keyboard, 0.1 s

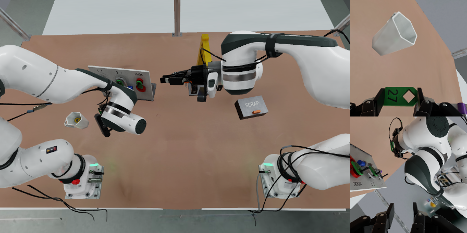R -50 557 376, -97 24 5, -20 -65 -73, 34. L -421 836 342, -77 50 40, -17 -76 63, 55. Camera 935, -1 93 36, 100 1 0

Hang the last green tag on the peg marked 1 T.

L> a2 r12 w12 i4 e2 j1 x40
